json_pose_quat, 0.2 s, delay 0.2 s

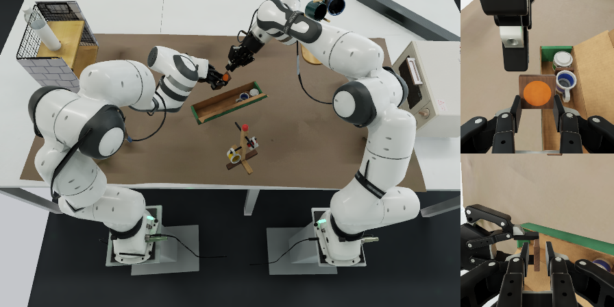R 587 28 162, -30 64 -71, 30 -64 -71, 23. L 550 60 130, 30 -64 -71, -91 -42 0, 39. Camera -203 21 1079, 40 0 -92, 1 -100 0
{"right": {"position": [0.587, 0.028, 0.162], "rotation": [0.374, -0.902, -0.199, 0.084], "gripper": 0.023}, "left": {"position": [0.550, 0.060, 0.130], "rotation": [0.206, 0.780, -0.497, 0.321], "gripper": 0.039}}

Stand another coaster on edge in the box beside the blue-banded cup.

{"right": {"position": [0.587, 0.029, 0.163], "rotation": [0.374, -0.902, -0.200, 0.084]}, "left": {"position": [0.547, 0.061, 0.131], "rotation": [0.207, 0.779, -0.497, 0.321], "gripper": 0.000}}
